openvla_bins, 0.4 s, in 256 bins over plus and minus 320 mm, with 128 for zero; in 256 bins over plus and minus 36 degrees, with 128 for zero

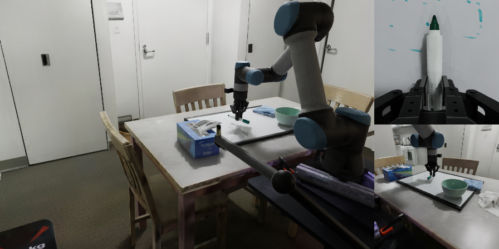R 288 -43 1561, 0 93 36, 79 -22 58, 17. Camera 596, 0 -93 -37

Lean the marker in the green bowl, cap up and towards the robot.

128 121 125 128 128 128 1
